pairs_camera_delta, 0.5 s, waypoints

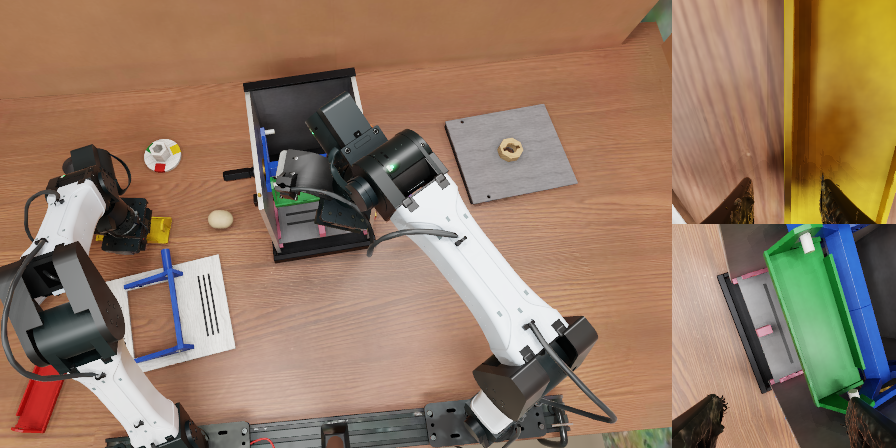R -5 -43 732, -27 6 96, 18 -98 11, 54. L -383 29 973, 1 33 94, 4 -94 33, 32. Camera 947, -1 -34 -94

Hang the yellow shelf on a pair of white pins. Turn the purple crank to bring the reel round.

R: position x=+30 y=+42 z=-31 rotation rx=-9.2 ry=-3.7 rz=+25.3 grip=+1 | L: rotation rx=+0.0 ry=-0.3 rz=+0.1 grip=+1
